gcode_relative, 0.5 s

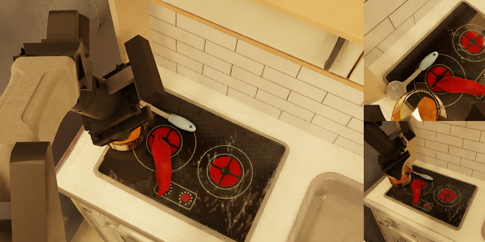R 385 152 46, 36 -36 -86, -72 -69 -1, 43. Camera 144 -85 803, 36 18 -92, 45 -89 0

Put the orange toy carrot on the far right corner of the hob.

G91 G1 X0.0 Y1.0 Z-7.3 A-0.2 B0.6 C-0.1 S43.1
